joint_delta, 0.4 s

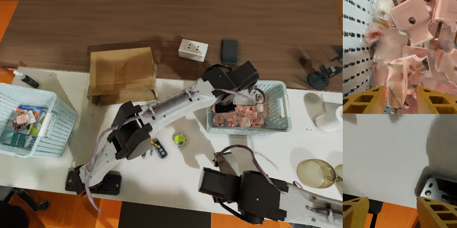R joints 79 67 47 -71 0 64, 29 -148 98, -1 -1 -100, 27 -96 1, 49. L joints -55 142 134 -60 0 32, 324 -158 82, 21 -30 -93, -98 -8 -20, 29. Camera 53 0 719, 31 6 -95, 8 -100 -4

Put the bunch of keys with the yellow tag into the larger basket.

R500500500500501500501 L503482565433500497501
